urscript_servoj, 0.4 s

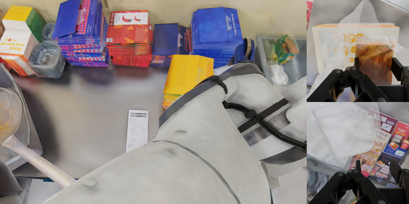R joints -120 -20 63 -131 31 119 -97, 322 -683 254, 15 6 -99, -36 93 0, 52. L joints -78 23 17 -104 -8 126 -79, 298 -265 167, 1 0 -100, -36 93 -1, 55. Camera 152 3 753, 41 1 -91, 4 -100 1
servoj([-2.0930, -0.3487, 1.0955, -2.2843, 0.5475, 2.0776, -1.6881]) # right
rq_move(104) # right
servoj([-1.3608, 0.4095, 0.3021, -1.8073, -0.1364, 2.1940, -1.3856]) # left
rq_move(96) # left

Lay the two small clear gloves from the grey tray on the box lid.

servoj([-2.0929, -0.3474, 1.0941, -2.2864, 0.5479, 2.0741, -1.6897]) # right
servoj([-1.3617, 0.4062, 0.3021, -1.8075, -0.1359, 2.1843, -1.3860]) # left
rq_move(170) # left
